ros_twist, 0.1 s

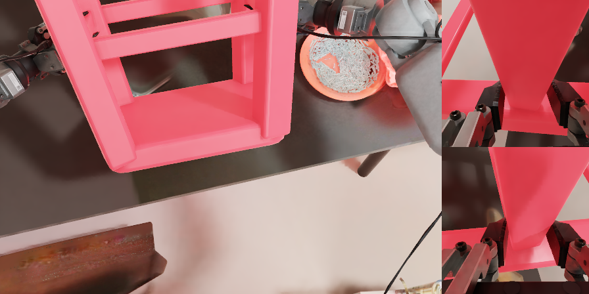R 759 -31 863, 49 80 -34, 71 -14 69, 37. L 705 274 865, 73 -60 -34, -62 -36 -69, 37. Camera 144 44 1755, 33 -1 -94, -3 -100 0

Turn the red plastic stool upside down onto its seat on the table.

right_twist: {linear: {x: -0.016, y: 0.004, z: 0.070}, angular: {x: 0.14, y: -0.71, z: -0.02}}
right_gripper: {position: 0.000}
left_twist: {linear: {x: -0.012, y: 0.008, z: 0.069}, angular: {x: 0.13, y: -0.71, z: -0.03}}
left_gripper: {position: 0.000}
